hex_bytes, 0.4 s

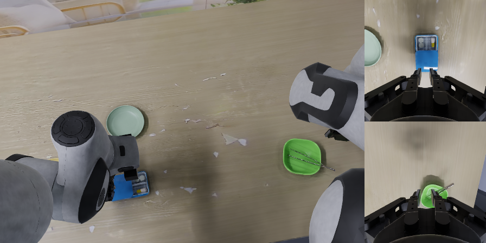R 339 850 368, 0 100 0, 21 0 -98, 24. L -171 916 256, 1 100 1, 18 1 -98, 19. Camera 983, 0 91 41, 100 0 0

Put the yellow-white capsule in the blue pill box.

800800800800800800B7B54774F7FB80B80486C8FE
